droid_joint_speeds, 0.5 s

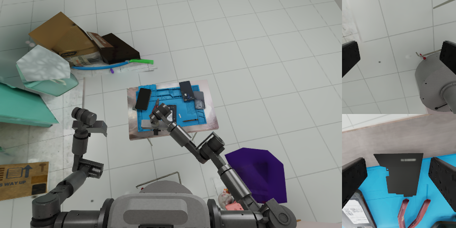R joints 163 -116 -135 -31 29 91 -133, 539 53 19, 20 0 -98, 3 100 1, 71. L joints -118 -89 105 -109 -12 135 -21, 474 415 83, 0 -1 -100, -1 -100 1, 94. Camera 41 -35 1316, 42 0 -91, 0 -100 0

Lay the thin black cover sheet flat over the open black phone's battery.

[0.00, 0.00, -0.02, 0.01, 0.01, -0.02, 0.00, 0.37, 0.00, 0.00, 0.00, 0.00, 0.00, 0.00, 0.00, 0.00]
